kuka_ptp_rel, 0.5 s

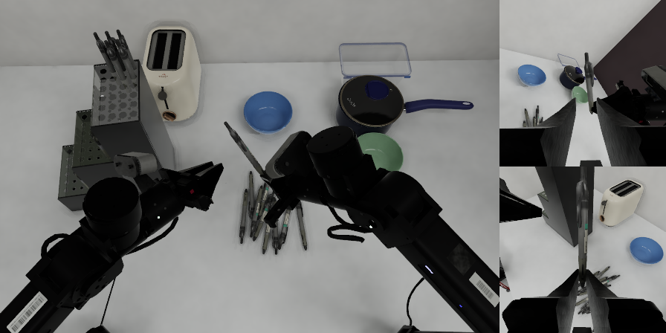R joints 42 81 94 -52 -9 -5, 281 -24 296, 43 64 -63, 79 -61 -7, 9. L joints -39 59 65 -19 6 -39, 273 65 344, 69 -69 -24, -42 -64 64, 25. Camera 0 0 902, 44 1 -90, 0 -100 -1

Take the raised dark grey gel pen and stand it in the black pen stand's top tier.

R: PTP_REL {A1 0.02, A2 0.07, A3 0.08, A4 -0.06, A5 0.03, A6 -0.03}
R: GRIP(0.0)
L: PTP_REL {A1 -2.02, A2 1.59, A3 -1.41, A4 3.15, A5 -1.70, A6 -3.29}
L: GRIP(26.1)
